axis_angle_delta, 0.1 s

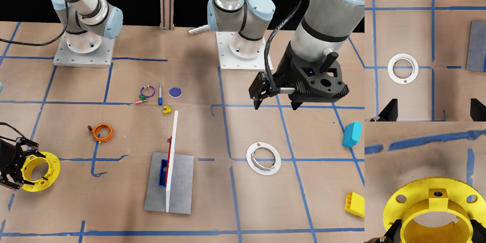R 612 -400 62, 4 35 -94, -99 13 1, 83. L 549 264 354, 7 0 -100, 0 -100 0, 88. Camera 850 11 814, -49 6 -87, 2 100 6

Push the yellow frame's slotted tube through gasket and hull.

right position: 0.2 0.0 2.7; rotation: -0.65 -0.73 0.20 0.4; gripper: 4.2
